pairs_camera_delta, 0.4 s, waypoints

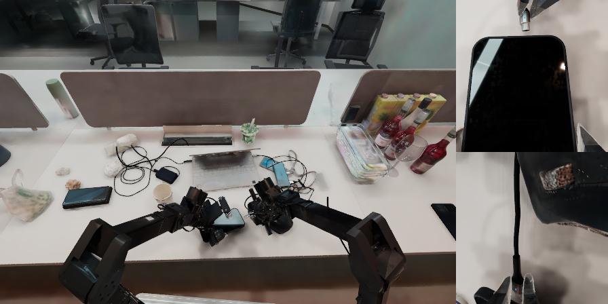R 85 241 838, -36 41 84, 39 88 -27, 10. L -31 266 804, 55 39 74, 40 65 -64, 82. Camera 815, 1 -69 -73

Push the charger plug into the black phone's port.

R: position x=-4 y=-6 z=-2 rotation rx=+1.5 ry=-0.3 rz=+1.7 grip=-10 | L: position x=+1 y=-2 z=-1 rotation rx=+0.2 ry=+0.1 rz=-0.1 grip=-41
